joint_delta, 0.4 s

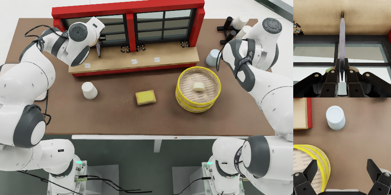R joints -14 -28 7 -143 8 130 -14, 461 -439 205, 27 2 -96, 7 -100 0, 88. L joints 3 -10 -24 -134 21 157 -40, 589 253 199, 56 5 -83, -9 100 -1, 11. Camera -175 -22 1135, 42 1 -91, 0 -100 -1

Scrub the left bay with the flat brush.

L500581432587588443381489
